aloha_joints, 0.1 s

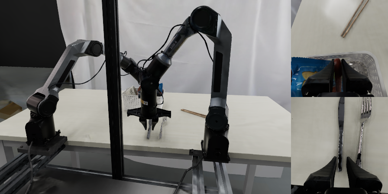R joints 78 95 -36 -35 34 102, 131 -68 43, 36 2 -93, 6 -100 0, 21. L joints -29 133 -99 -53 40 105, 433 -82 80, 17 -68 -71, -96 4 -27, 12. Camera -616 -167 413, 94 14 -31, 15 -99 0
[-0.511, 2.317, -1.733, -0.920, 0.704, 1.825, 0.12, 1.365, 1.652, -0.635, -0.617, 0.602, 1.779, 0.21]

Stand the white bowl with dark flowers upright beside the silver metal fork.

[-0.522, 2.293, -1.756, -0.874, 0.727, 1.761, 0.00, 1.365, 1.652, -0.635, -0.617, 0.602, 1.779, 0.21]
